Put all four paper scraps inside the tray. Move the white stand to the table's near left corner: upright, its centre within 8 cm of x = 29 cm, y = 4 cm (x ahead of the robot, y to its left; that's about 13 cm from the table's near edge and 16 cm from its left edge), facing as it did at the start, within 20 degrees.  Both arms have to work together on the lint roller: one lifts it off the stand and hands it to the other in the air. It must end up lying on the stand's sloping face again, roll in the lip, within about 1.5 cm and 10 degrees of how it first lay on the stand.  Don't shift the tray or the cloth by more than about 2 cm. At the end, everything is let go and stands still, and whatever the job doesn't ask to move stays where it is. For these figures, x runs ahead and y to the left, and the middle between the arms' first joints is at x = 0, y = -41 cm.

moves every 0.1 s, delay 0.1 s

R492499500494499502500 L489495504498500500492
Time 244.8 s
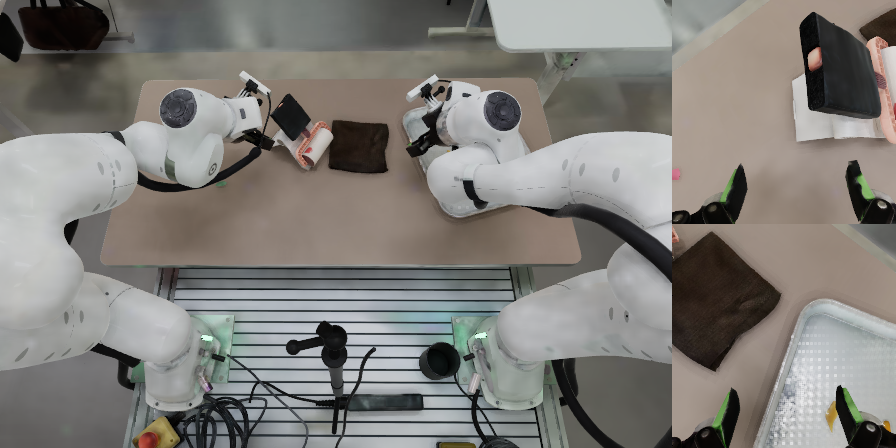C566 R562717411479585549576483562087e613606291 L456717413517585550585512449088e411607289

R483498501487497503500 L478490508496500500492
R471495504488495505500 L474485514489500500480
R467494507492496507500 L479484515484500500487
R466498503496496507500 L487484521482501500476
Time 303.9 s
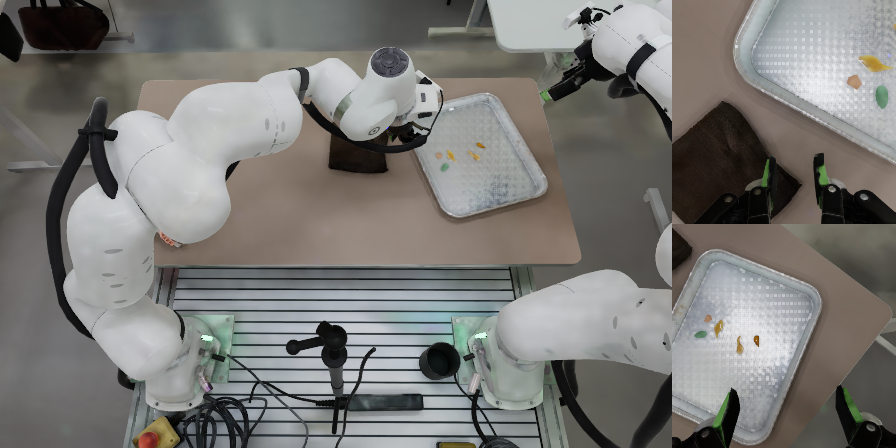C566 R632686422470590532573500568087e628608286 L547725413519596520576499435036e448626328

L467497505497498501500
L465496504497497500500
L466497504498497501500
L467498504499498501500
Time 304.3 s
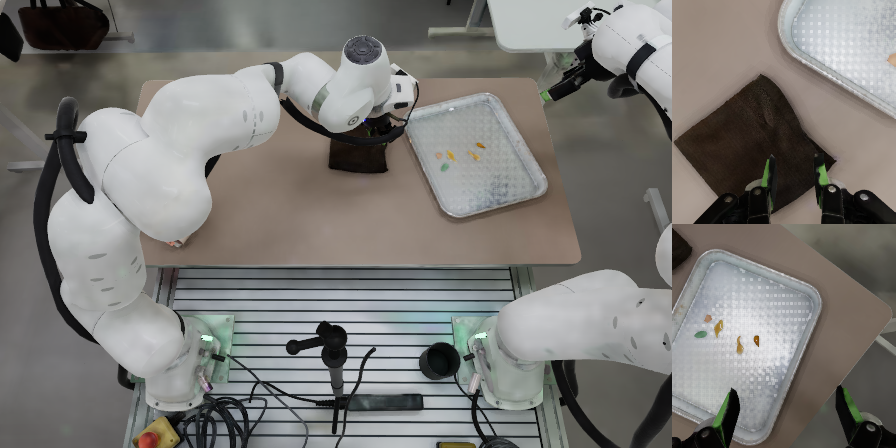C566 R632686422470590532573500568087e628608286 L533723415516597518578498438036e442622326

L468499504498498501500
L466498506498498500500
L466498505498498500500
L467499504498498501500
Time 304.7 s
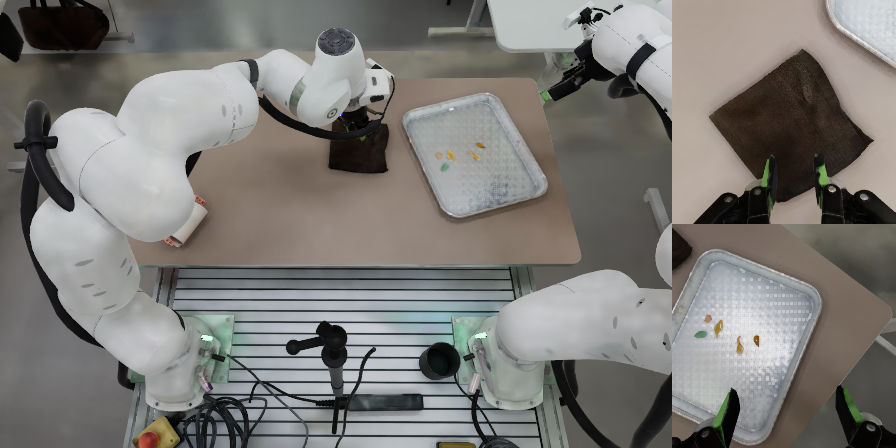C566 R632686422470590532573500568087e628608286 L519723418514598516581498441036e437619324

L467500504498498501500
L467500505498497501500
L466500504498497500500
L466500504498498501500
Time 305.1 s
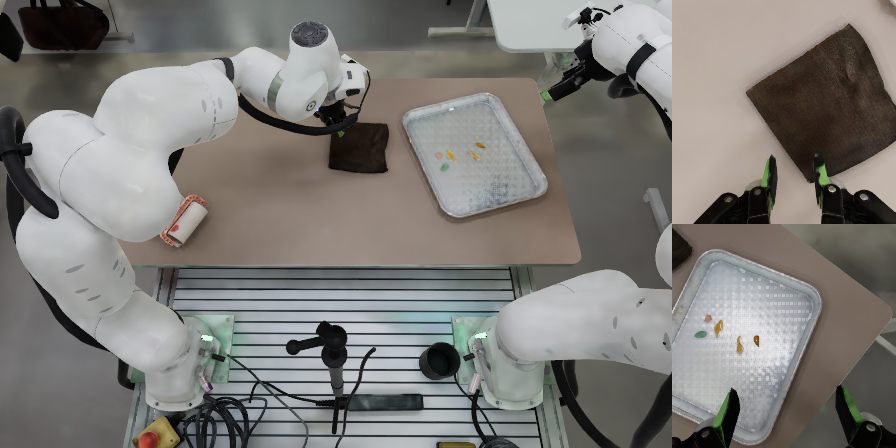C566 R632686422470590532573500568087e628608286 L505723420512598515583498444036e432616321

L467500504498498501500
L467501505498498501500
L467501505498498500500
L467501505498498500500
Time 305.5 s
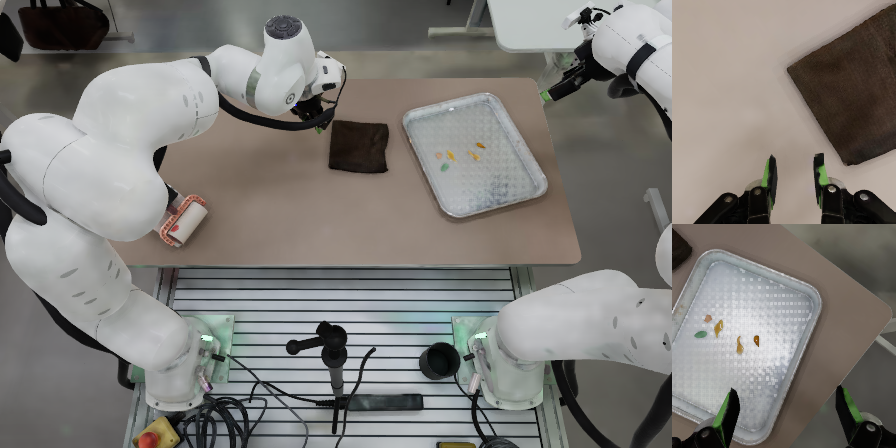C566 R632686422470590532573500568087e628608286 L493723423509599513585499447036e428615320

L467501504498498500500
L468502504498497501500
L467502504498497501500
L468502505498498501500
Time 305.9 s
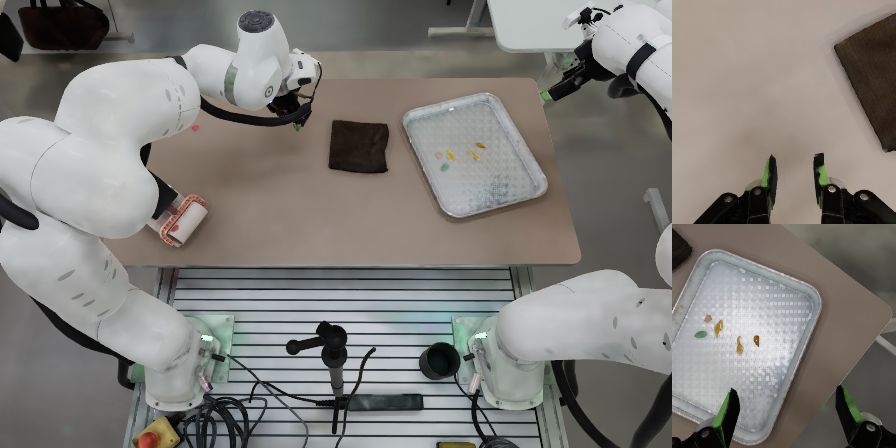C566 R632686422470590532573500568087e628608286 L478724425508599511587498450036e425614319

L467502505498498500500
L467503505498498500500
L467503504498498501500
L468503504498498501500
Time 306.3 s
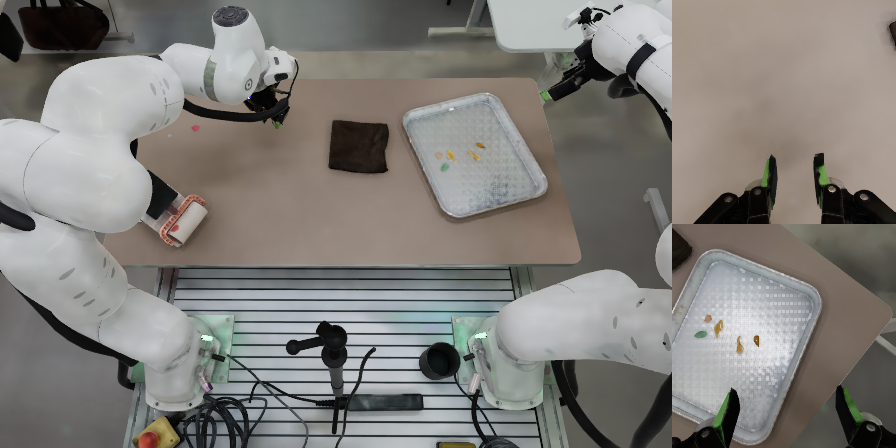C566 R632686422470590532573500568087e628608286 L462725428506600508589498454036e422613319

L468503505498498501500
L467504505498498501500
L468505505498498500500
L468506506498498500500
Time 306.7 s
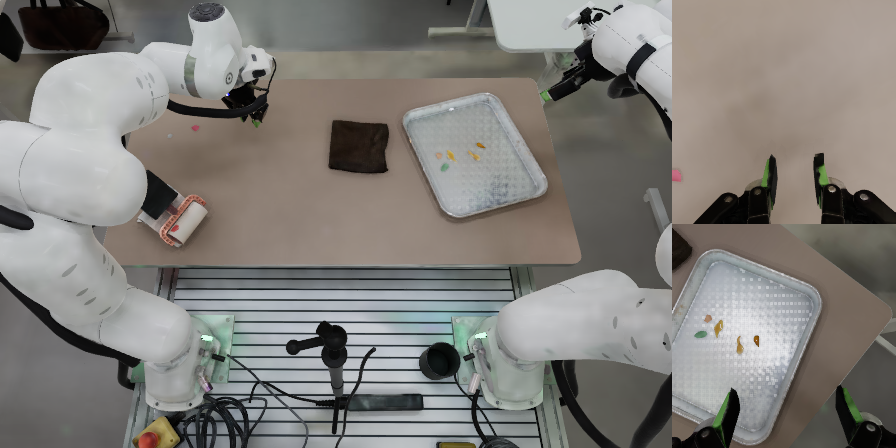C566 R632686422470590532573500568087e628608286 L448727430504600505590499457036e420613320

L468506506498498500500
L469506506498498501500
L469506506499498501500
L468508507499498501500
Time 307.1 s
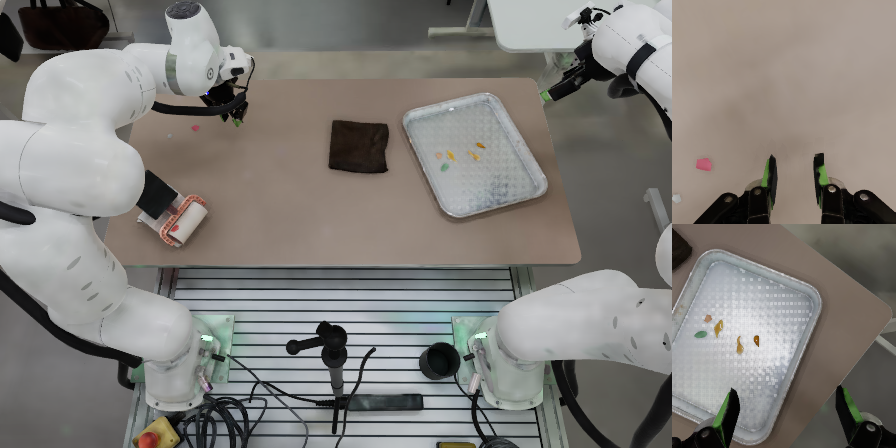C566 R632686422470590532573500568087e628608286 L434729432502600503592499460036e418614323

L467508507499498501500
L469510507498498501500
L469510506
L482506504
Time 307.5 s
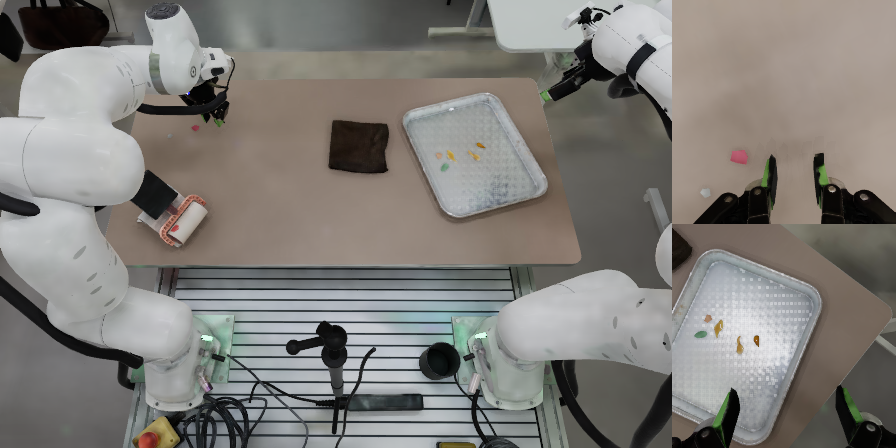C566 R632686422470590532573500568087e628608286 L422732434501600501593500463036e416615326

L485506504500499500500
L486507504
L481510505499498500500
L489505503
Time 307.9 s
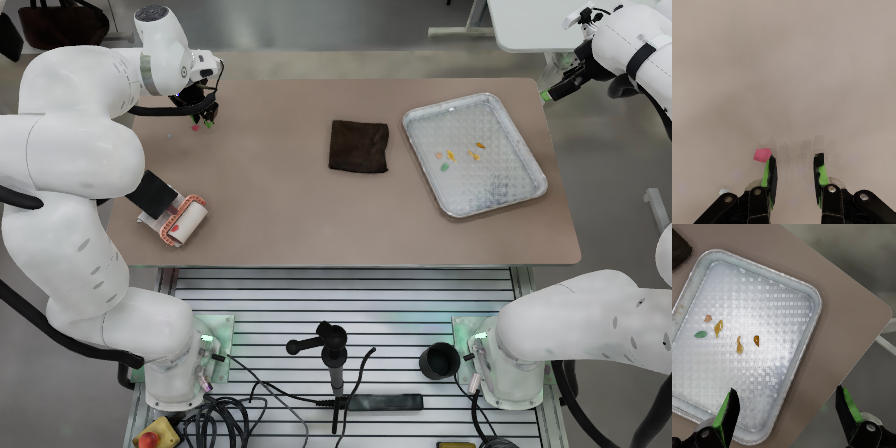C566 R632686422470590532573500568087e628608286 L413736435500600500593500464036e415617329

L495504503
L494505501
L491507502
L493506503
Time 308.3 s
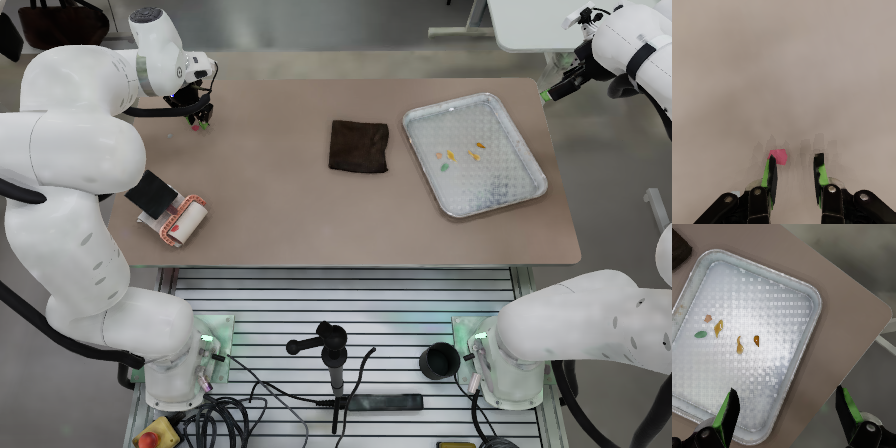C566 R632686422470590532573500568087e628608286 L410738436500600499594500465036e414618330

L496505502
L495505502
L494505502
L495504502
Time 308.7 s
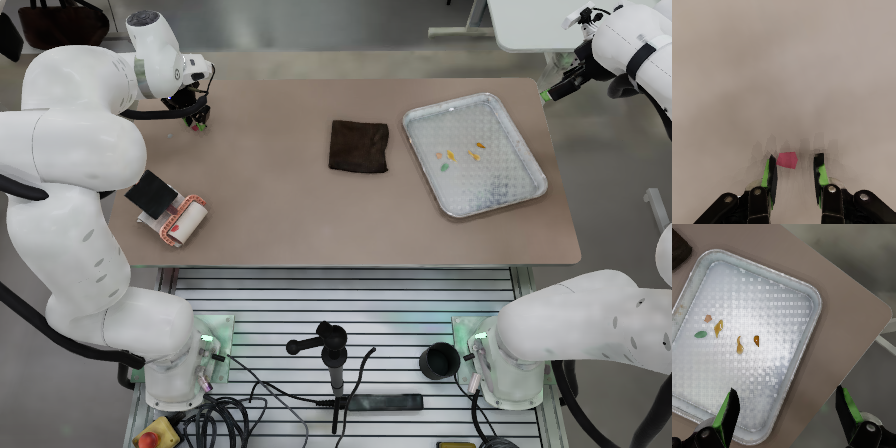C566 R632686422470590532573500568087e628608286 L407740436500600499594500465036e414619332

L498502502
L500501502
hold
hold
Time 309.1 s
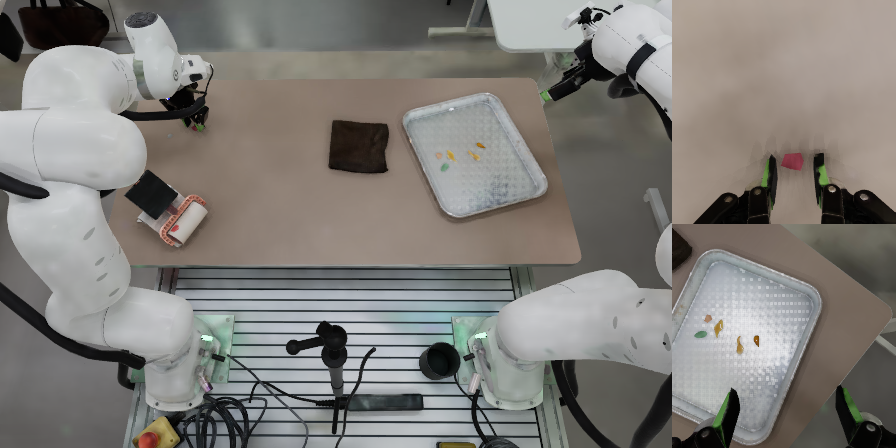C566 R632686422470590532573500568087e628608286 L406741437500600499594500465036e414619333

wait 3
L500501500
L499502501
L499503501
L500503500
